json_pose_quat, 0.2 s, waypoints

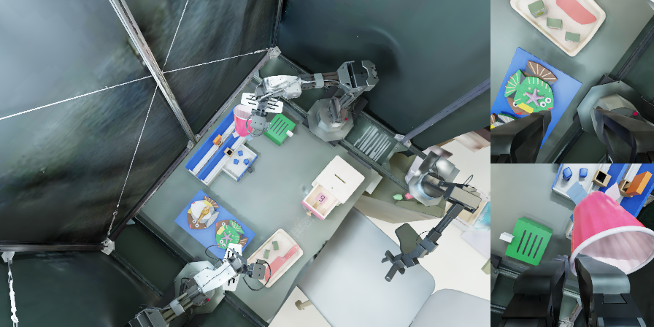R 226 -207 273, 6 16 -99, 89 43 12, 3. L -44 296 232, -1 0 -100, -51 86 0, 52. Camera -40 195 1511, 14 -17 -97, -78 -62 -1
{"right": {"position": [0.226, -0.207, 0.273], "rotation": [0.018, -0.527, -0.845, -0.081], "gripper": 0.003}, "left": {"position": [-0.044, 0.296, 0.232], "rotation": [0.003, 0.264, -0.964, 0.000], "gripper": 0.052}}

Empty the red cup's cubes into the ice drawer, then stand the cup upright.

{"right": {"position": [0.244, -0.239, 0.271], "rotation": [-0.035, -0.532, -0.844, -0.061], "gripper": 0.000}, "left": {"rotation": [0.003, 0.264, -0.964, 0.001]}}
